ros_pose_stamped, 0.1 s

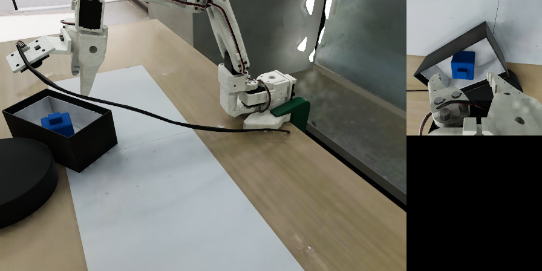R 261 -47 110, 26 -4 -97, -2 100 -5, 54. Camera 306 423 333, -37 -72 -58, -89 46 -1
pose: {position: {x: 0.2614, y: -0.0465, z: 0.1102}, orientation: {x: -0.013, y: 0.991, z: -0.023, w: 0.130}}
gripper: {position: 0.0539}

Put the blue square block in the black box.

finished: true
